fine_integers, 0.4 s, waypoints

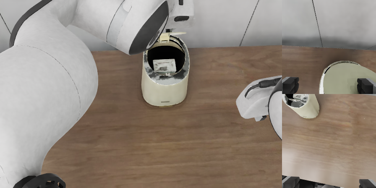R 331 -249 308, 1 0 -100, 3 -100 0, 78. L 627 -56 231, 31 -5 -95, -10 -99 2, 77. Camera 112 54 838, 49 -8 -87, -17 -99 0
33150,-24895,30837,31411,469,219,7800,62747,-5565,23092,30602,-1497,4889,7733

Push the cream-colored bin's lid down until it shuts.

33145,-24895,30830,31411,469,216,7800,56958,-4456,18751,30946,-1356,4379,7755
